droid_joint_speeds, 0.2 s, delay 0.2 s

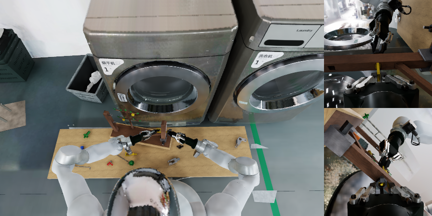R joints -17 50 -69 54 -60 -20 73, 486 -74 312, 38 90 20, -70 14 70, 25. L joints -1 -53 92 -68 30 -13 -55, 503 -5 315, 36 -93 -1, 0 1 -100, 6. Camera 41 -41 1491, 47 1 -88, -3 -100 -2

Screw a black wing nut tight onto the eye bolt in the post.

[-0.12, -0.01, 0.26, 0.00, -0.21, 0.08, -0.05, 1.00, 0.00, 0.00, 0.00, 0.00, 0.00, 0.00, 0.00, 1.00]
